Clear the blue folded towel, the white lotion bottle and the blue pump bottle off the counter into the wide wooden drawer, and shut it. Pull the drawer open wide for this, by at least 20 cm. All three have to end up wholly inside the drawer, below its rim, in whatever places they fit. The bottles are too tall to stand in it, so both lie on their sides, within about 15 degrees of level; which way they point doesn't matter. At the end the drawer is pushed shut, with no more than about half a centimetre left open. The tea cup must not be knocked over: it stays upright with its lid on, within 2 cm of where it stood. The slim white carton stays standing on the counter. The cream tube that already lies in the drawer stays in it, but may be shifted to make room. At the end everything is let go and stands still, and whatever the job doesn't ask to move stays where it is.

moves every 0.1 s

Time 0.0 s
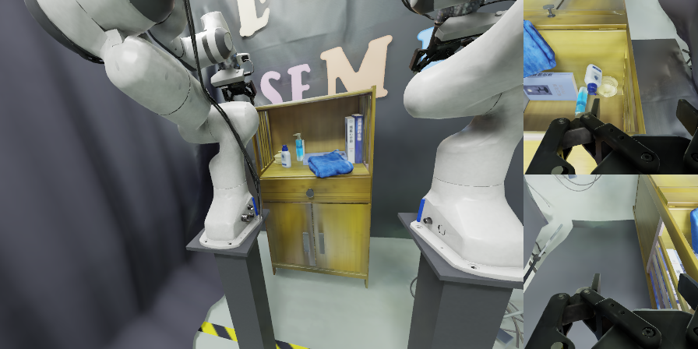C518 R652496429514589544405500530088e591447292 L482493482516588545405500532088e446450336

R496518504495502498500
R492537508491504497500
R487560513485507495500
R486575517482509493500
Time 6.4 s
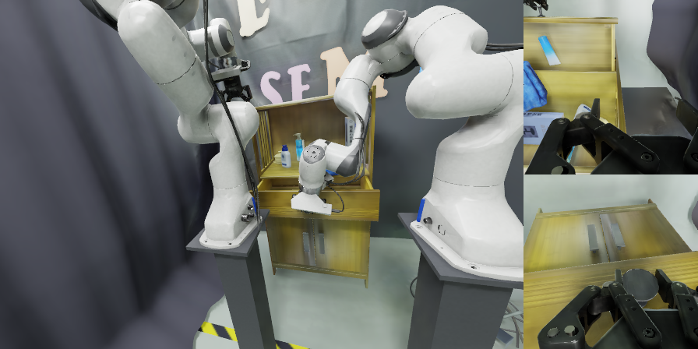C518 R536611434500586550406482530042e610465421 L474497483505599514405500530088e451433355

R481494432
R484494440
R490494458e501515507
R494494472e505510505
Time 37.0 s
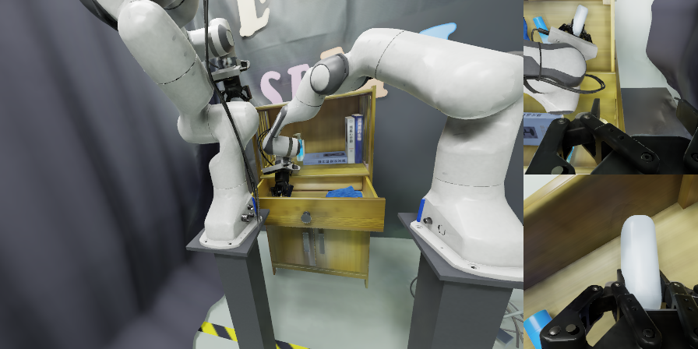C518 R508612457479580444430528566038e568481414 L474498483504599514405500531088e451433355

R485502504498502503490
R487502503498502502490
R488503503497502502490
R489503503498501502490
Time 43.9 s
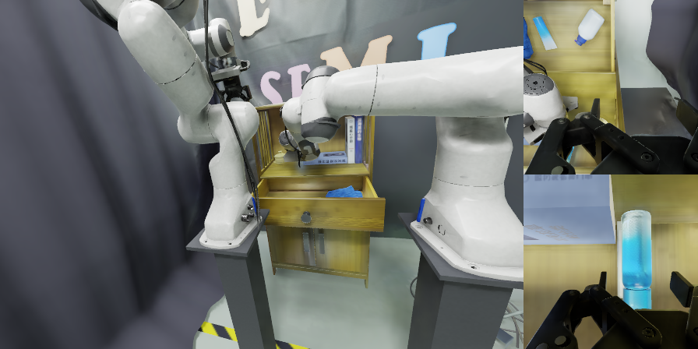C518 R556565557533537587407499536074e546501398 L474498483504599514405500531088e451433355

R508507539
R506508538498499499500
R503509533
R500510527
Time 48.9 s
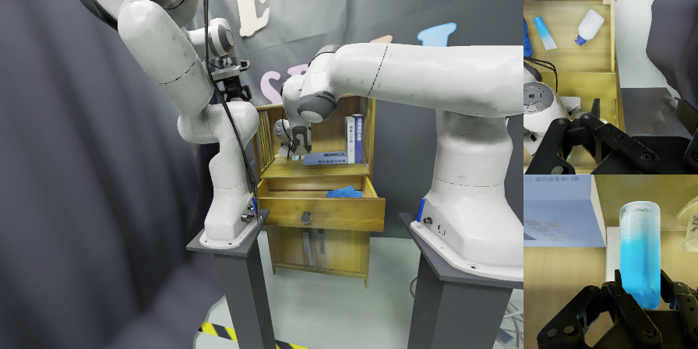C518 R547561550531551580406501535044e548485396 L474498483504599514405500531088e451433355

R466487410479501505490
R465488406478501505490
R466489404477500505490
R467491404476499505490
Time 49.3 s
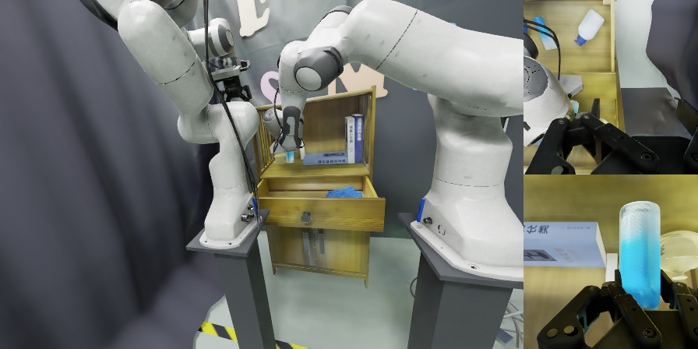C518 R535558527530565569407504537044e548466384 L474498483504599514405500531088e451433355

R469494405475497504490
R471496407474496504490
R477502417475494503490
R482506427475493502490
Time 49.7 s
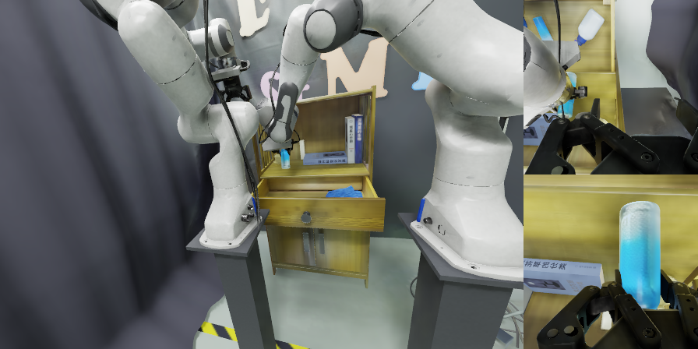C518 R526560503527580554406510532044e554452377 L474498483504599514405500531088e451433355

R492513445477492500490
R498518460479491499490
R504528469478487497490
R507536473477484495490
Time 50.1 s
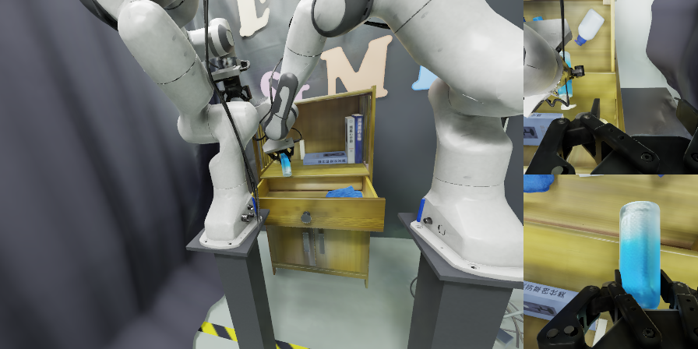C518 R525568490525589537404518520044e559448379 L474498483504599513405500531088e451433355

R504540466475481494490
R499540459475480494490
R492539450475479495490
R488538443475479496490
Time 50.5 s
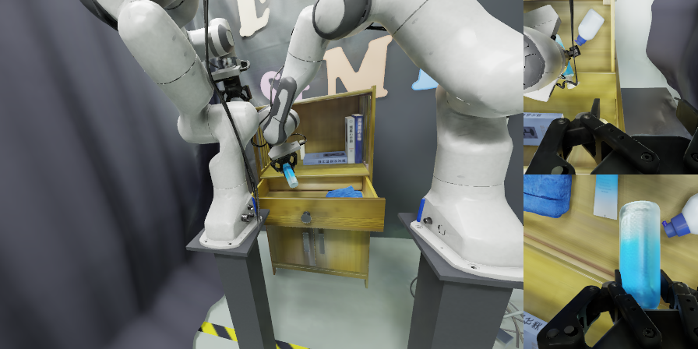C518 R526580479525595521403526498044e561449384 L474498483504599514405500531088e451433355

R490539447474483499490
R495540453473488502490
R503542467473496505490
R509544479472502506490
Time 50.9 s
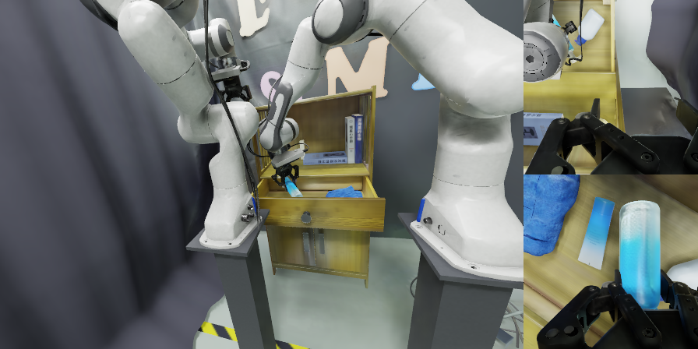C518 R525595460522597494405520478044e562453390 L474498483504599514405500531088e451433355

R510545490474506507490
R509547496475508507490
R503545500480507506490
R498542501485506505490
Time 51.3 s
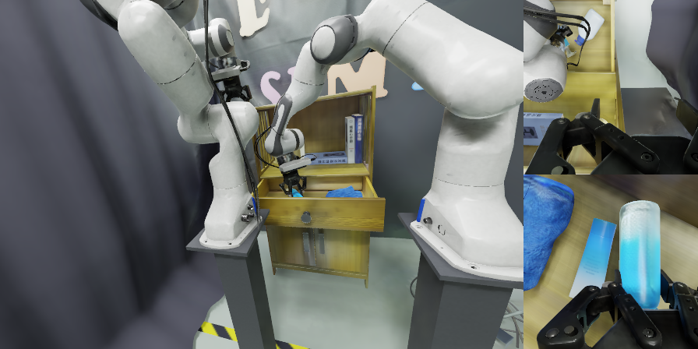C518 R531608457515594470402510482044e565462402 L474498483504599513405500531088e451433355

R493534502490504504490e504536528
R490527502494502502490e502530520
R489515503496501501490
R490505504
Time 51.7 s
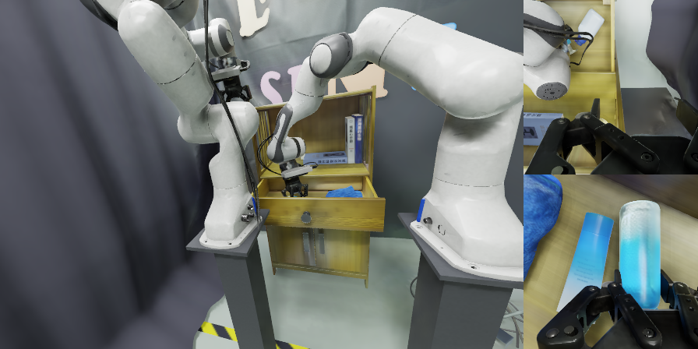C518 R531616456512593464401506484044e566469408 L474498483504599514405500531088e451433355

R491502505
R493502504
R494502504
R495502503
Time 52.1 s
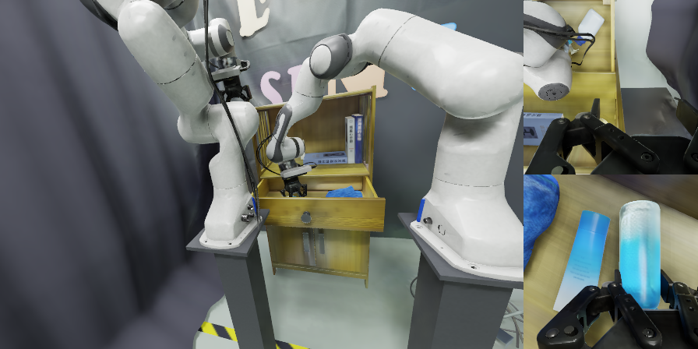C518 R530616457511592463401506484044e566470408 L474498483504599513405500531088e451433355

R496502503
R498502503
R499502502
R500502502
